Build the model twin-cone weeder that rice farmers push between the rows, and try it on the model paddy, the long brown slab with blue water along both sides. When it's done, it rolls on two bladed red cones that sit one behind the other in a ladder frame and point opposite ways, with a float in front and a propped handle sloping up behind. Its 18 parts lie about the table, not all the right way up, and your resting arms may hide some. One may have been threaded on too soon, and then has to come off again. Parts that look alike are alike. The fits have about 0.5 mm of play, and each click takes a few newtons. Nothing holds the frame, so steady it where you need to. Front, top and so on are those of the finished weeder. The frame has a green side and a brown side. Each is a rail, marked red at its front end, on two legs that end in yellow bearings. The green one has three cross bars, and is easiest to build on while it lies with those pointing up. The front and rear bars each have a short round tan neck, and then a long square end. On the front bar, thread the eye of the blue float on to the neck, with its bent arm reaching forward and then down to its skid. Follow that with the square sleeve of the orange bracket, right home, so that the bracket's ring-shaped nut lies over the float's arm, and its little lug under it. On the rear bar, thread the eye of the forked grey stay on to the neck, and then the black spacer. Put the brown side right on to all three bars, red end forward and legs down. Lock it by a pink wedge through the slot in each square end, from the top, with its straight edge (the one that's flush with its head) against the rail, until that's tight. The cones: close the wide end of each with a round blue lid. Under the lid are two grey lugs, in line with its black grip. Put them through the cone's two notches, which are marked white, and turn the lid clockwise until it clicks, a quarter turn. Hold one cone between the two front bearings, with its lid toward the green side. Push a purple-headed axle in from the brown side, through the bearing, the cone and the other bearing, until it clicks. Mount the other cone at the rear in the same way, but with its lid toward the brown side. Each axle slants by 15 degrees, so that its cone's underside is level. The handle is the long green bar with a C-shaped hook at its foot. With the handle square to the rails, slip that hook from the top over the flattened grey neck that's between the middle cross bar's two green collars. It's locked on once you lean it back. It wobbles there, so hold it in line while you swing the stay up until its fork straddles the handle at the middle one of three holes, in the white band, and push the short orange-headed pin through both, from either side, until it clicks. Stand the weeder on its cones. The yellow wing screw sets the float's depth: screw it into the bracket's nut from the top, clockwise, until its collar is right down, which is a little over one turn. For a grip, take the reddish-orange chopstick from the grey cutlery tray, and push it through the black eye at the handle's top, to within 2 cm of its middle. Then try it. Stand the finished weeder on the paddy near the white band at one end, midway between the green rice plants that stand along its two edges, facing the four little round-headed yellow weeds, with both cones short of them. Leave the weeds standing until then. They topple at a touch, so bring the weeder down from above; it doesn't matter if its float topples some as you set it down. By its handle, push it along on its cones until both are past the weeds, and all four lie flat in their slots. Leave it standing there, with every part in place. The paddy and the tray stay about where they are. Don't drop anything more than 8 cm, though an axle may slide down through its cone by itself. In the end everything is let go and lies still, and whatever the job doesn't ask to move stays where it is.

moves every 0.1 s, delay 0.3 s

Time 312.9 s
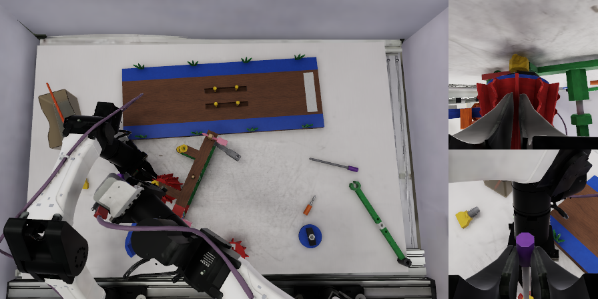C583 R451646255425527561562494579012 L456703256543585471565493576003

R498509501
R499507500
R500502500
hold
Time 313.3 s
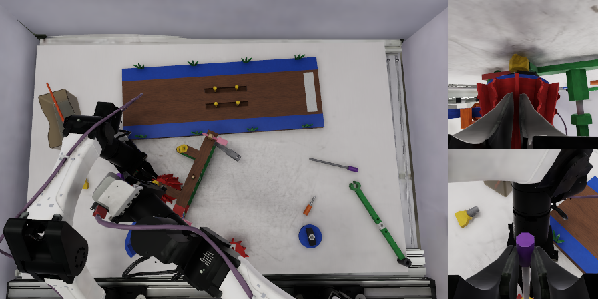C583 R451648255425528560561493579012 L456703256543585471565493576003

hold
R500502500
R499503500
R500503500
R499503500
R500503500
R499503500
R499503500
R500503500
R500503500
R500503500
R500503500
R500502500
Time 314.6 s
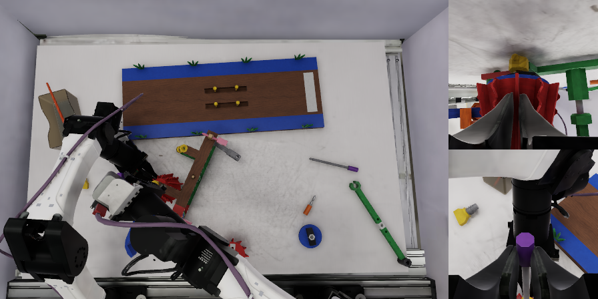C583 R450649255425529560561493579012 L456703256543585471565493576003

hold
hold
R499501500501499500490
R499501500502499501490
